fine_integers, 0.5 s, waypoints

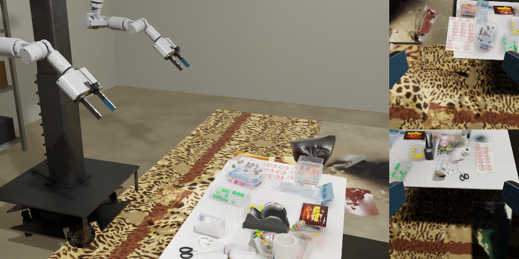R 506 -416 496, 72 1 -69, 2 -100 0, 94. L 514 399 503, 73 -2 -68, 0 -100 3, 94. Base. Camera 1292 -1722 968, -30 89 -34, 95 32 0
50554,-41608,49620,-28858,-261,-12245,9400,51363,39931,50292,28550,198,12464,9400,0,0,0

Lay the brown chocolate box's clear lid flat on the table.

50513,-41595,49578,-28858,-261,-12245,9400,51364,39930,50294,28560,183,12470,9400,2330,910,303
